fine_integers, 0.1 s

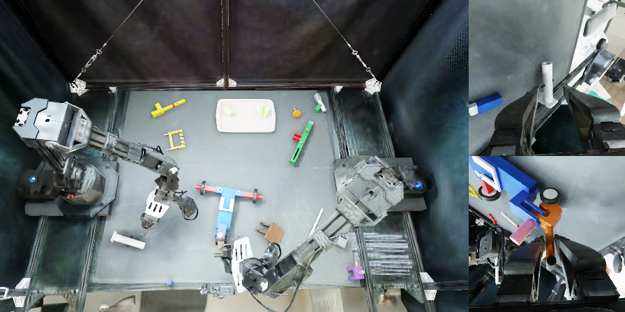R -213 18 78, 48 51 -72, -81 -5 -58, 11. L -141 248 64, -63 38 -67, -73 -1 68, 33. Camera -319 -5 974, 41 -2 -91, -2 -100 2
-21293,1756,7753,-18501,14821,-796,1087,-14144,24785,6404,17412,-20176,-11181,3348

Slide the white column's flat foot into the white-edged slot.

-21288,1769,7766,-18498,14810,-796,0,-14471,26058,5810,17428,-20294,-11300,3364
